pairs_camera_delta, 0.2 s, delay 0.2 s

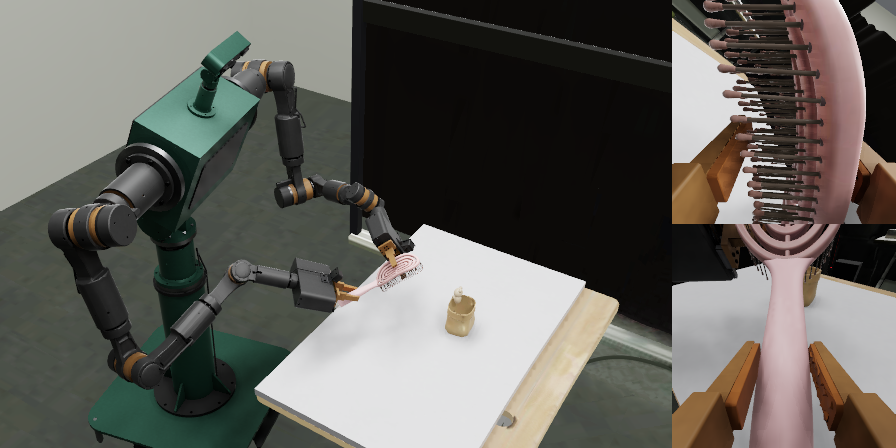R 40 168 1881, 93 21 30, 14 56 -82, 25. L 150 107 1865, 15 56 -82, -52 -65 -54, 36. Base. Camera 1306, 0 -83 -56

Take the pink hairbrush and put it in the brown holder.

R: position x=-2 y=-1 z=+0 rotation rx=+0.4 ry=+0.0 rz=+0.0 grip=+33 | L: position x=+0 y=+0 z=+0 grip=-36 | base forward=+0 left=+0 turn_left=+0.0
